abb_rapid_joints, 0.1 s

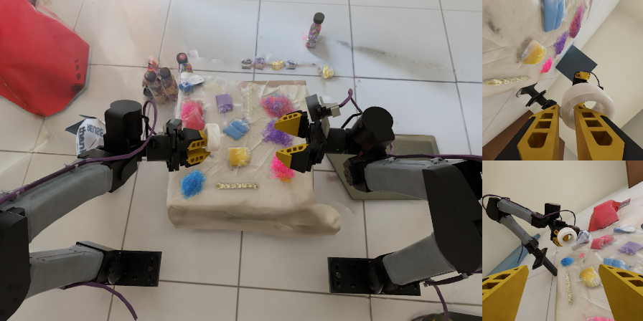R joints 15 103 32 68 -74 27, 284 -71 400, 3 100 -1, 87 -3 -49, 93. L joints -14 85 33 13 59 -92, 275 97 360, 19 -93 -33, 64 -14 75, 16. Camera 47 6 962, 31 1 -95, 3 -100 0
T_ROB_R: MoveAbsJ [14.8,102.5,32.2,67.6,-73.6,27.1], vmax, fine, tool0;
T_ROB_R: g_MoveTo 93.0;
T_ROB_L: MoveAbsJ [-13.9,85.3,32.7,13.3,58.6,-92.2], vmax, fine, tool0;
T_ROB_L: g_MoveTo 15.8;

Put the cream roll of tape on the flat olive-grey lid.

T_ROB_R: MoveAbsJ [15.3,103.2,31.6,70.3,-74.5,28.7], vmax, fine, tool0;
T_ROB_L: MoveAbsJ [-17.7,91.8,29.2,40.5,62.2,-102.8], vmax, fine, tool0;
T_ROB_L: g_MoveTo 0.0;
